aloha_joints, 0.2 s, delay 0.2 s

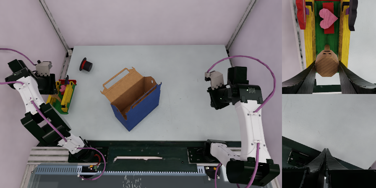R joints -6 60 67 -73 -15 -28, 197 -300 203, 43 20 -88, 42 -91 0, 0. L joints 39 89 82 -59 21 37, 289 491 179, 51 -3 -86, -4 -100 1, 38. Camera -163 11 941, 49 3 -87, 0 -100 -3
[0.682, 1.555, 1.426, -1.022, 0.362, 0.646, 0.46, -0.104, 1.045, 1.177, -1.271, -0.254, -0.480, 0.00]

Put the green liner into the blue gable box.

[0.566, 1.549, 1.733, -1.262, 0.313, 0.510, 0.00, -0.104, 1.045, 1.177, -1.271, -0.254, -0.480, 0.00]
